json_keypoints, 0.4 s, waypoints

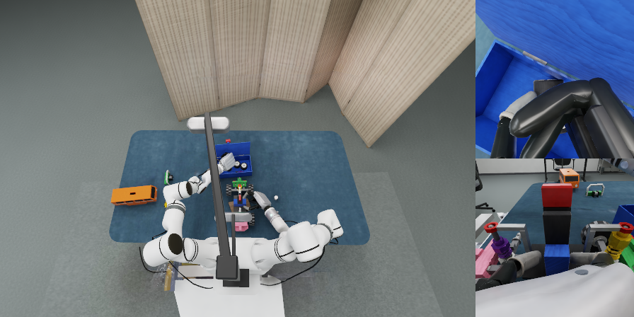R 282 -44 79, -3 94 -35, 100 2 -2, 36, tips -2 91 129, -16 123 152, -14 79 81, -30 80 71, -46 83 61. L 549 70 49, 36 22 -91, 52 -85 1, 49, tips 2 84 131, 20 129 150, 18 80 81, 34 81 71, 54 79 71. Camera -100 -13 1288, 48 0 -88, -2 -100 -1
{"right": {"points": [285.6, -156.0, 121.4, 254.4, -44.3, 79.6, 310.4, -43.1, 78.5], "thumb": [-1.9, 91.1, 128.6], "index": [-15.9, 122.6, 152.1], "middle": [-13.9, 79.3, 80.9], "ring": [-30.3, 79.7, 70.7], "little": [-45.8, 83.0, 61.0]}, "left": {"points": [505.8, 43.6, 158.0, 567.3, 40.3, 49.5, 531.6, 98.8, 49.1], "thumb": [1.7, 84.3, 131.4], "index": [19.7, 128.8, 149.6], "middle": [17.9, 79.8, 81.4], "ring": [33.5, 80.8, 70.7], "little": [54.4, 79.4, 71.0]}}

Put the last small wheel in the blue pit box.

{"right": {"points": [316.4, -157.8, 105.6, 255.4, -52.3, 82.1, 316.3, -36.2, 80.8], "index": [-15.9, 122.1, 152.0], "little": [-45.9, 82.9, 61.1]}, "left": {"points": [505.7, 43.5, 157.9, 569.0, 37.7, 49.5, 530.0, 101.5, 49.1], "thumb": [1.5, 85.0, 130.6], "ring": [33.5, 80.9, 70.6], "little": [54.3, 79.4, 70.9]}}
